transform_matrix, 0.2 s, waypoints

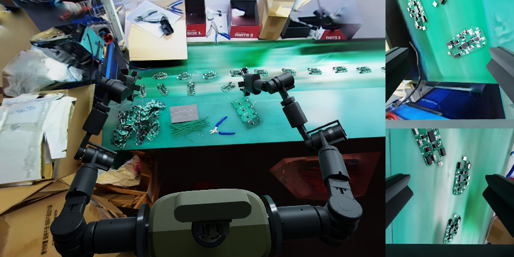R 735 -269 73, 63 13 -77, 76 13 64, 72. L 723 289 95, 51 -20 -83, -78 29 -55, 76. Camera -8 44 1184, 40 -3 -92, -6 -100 0
right matrix: -0.183 0.759 0.625 0.735 0.983 0.126 0.135 -0.269 0.023 0.639 -0.769 0.073; gripper: 0.072
left matrix: -0.350 -0.783 0.514 0.723 -0.937 0.288 -0.199 0.289 0.008 -0.551 -0.834 0.095; gripper: 0.076

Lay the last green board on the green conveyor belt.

right matrix: -0.183 0.759 0.624 0.717 0.983 0.126 0.135 -0.284 0.024 0.638 -0.769 0.106; gripper: 0.077
left matrix: -0.347 -0.789 0.508 0.701 -0.938 0.288 -0.192 0.290 0.006 -0.543 -0.840 0.127; gripper: 0.078
